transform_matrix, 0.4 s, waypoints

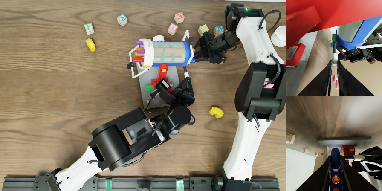R 439 -172 91, -7 63 -77, -99 -13 -2, 20. L 353 -147 82, 93 -35 -11, 3 -23 97, 13. Camera 40 33 856, 32 -3 -95, 0 -100 4
right matrix: 0.113 -0.991 -0.067 0.439 -0.765 -0.130 0.631 -0.172 -0.634 -0.021 -0.773 0.091; gripper: 0.020
left matrix: 0.362 0.032 0.932 0.353 0.909 -0.233 -0.345 -0.147 0.206 0.972 -0.113 0.082; gripper: 0.013

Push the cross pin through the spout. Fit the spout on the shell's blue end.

right matrix: 0.115 -0.991 -0.070 0.439 -0.758 -0.133 0.638 -0.170 -0.642 -0.020 -0.767 0.092; gripper: 0.000
left matrix: 0.363 0.032 0.931 0.365 0.909 -0.233 -0.346 -0.145 0.205 0.972 -0.114 0.082; gripper: 0.000
